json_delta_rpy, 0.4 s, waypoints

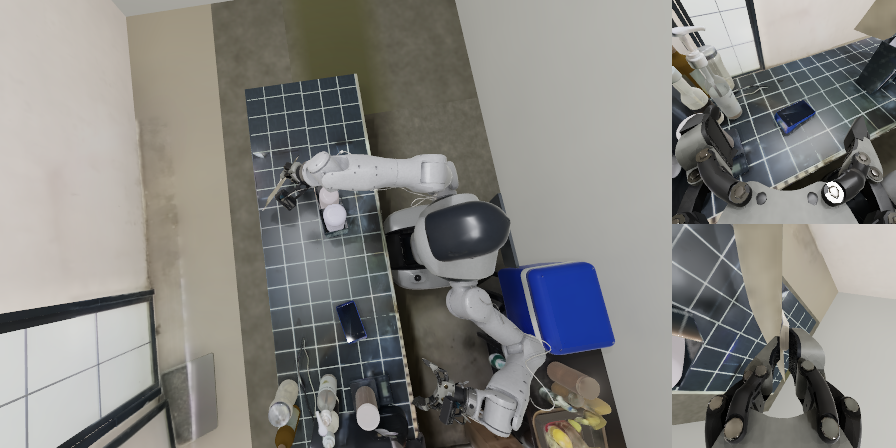R 591 -310 400, 60 -29 -75, 52 -56 64, 8. L 256 439 381, 88 -40 -26, -41 -91 1, 121. Camera 449 17 1332, -1 -13 -99, -99 15 -1

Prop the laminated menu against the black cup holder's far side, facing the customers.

{"right": {"position": {"x": 8.6, "y": 73.3, "z": -36.2}, "rotation": {"roll": -5.6, "pitch": 1.7, "yaw": 25.6}, "grip": 0.00}}
